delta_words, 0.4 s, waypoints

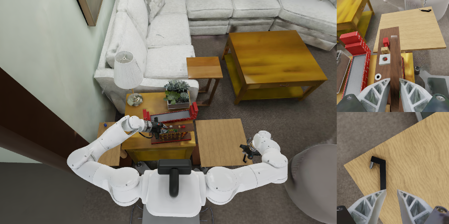R 576 1333 397, -1 100 0, -89 -1 46, 23. L -29 1127 502, 70 69 19, 10 17 -98, 10. Camera 1389, -1 87 50, 100 1 0

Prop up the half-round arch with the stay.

R right 8 down 6 near 4 ccw 1 close 1 L down 2 near 1 close 10
